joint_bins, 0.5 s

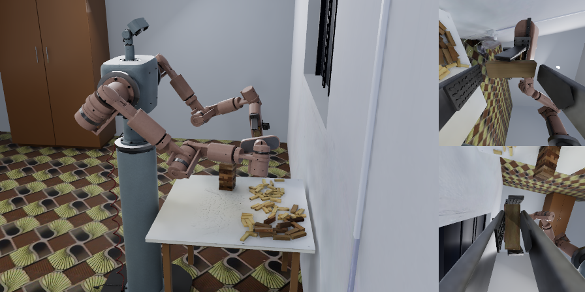R joints -45 98 120 -52 48 111 75, 546 -58 343, -5 97 -26, -98 -10 -16, 21. L joints -129 -99 111 -74 -75 71 -20, 537 -33 352, 3 -98 -19, -14 -19 97, 82. Camera 562 -1776 946, -10 93 -34, 99 10 0

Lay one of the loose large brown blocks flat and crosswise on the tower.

127 124 119 129 138 124 131 30 126 132 137 131 121 120 128 182
